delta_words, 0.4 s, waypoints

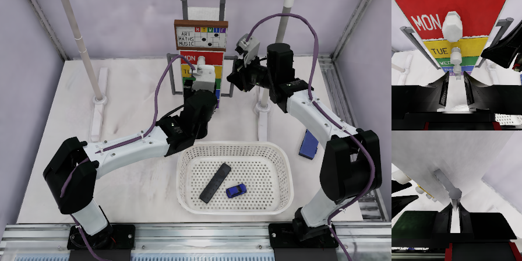R 98 705 617, -70 34 63, 66 -2 75, 12. L -2 693 548, 7 18 98, 100 6 -8, 36. Camera 944, -2 86 51, 100 2 0

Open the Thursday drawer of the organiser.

R right 3 down 2 away 7 tipaway 2 close 12 L right 1 down 43 near 7 tipaway 2 tipright 3 open 1
